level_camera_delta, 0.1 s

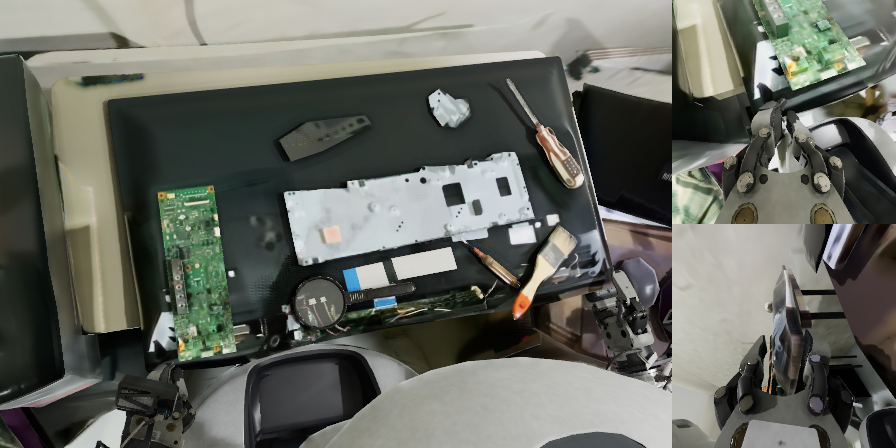R 606 881 97, -22 7 97, 3 100 -6, 50. L -68 905 -44, 16 52 84, 98 0 -19, 0. Camera 911, 18 97 19, 98 -18 0

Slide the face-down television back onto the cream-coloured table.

R501490505503500498461 L495497508501500500500
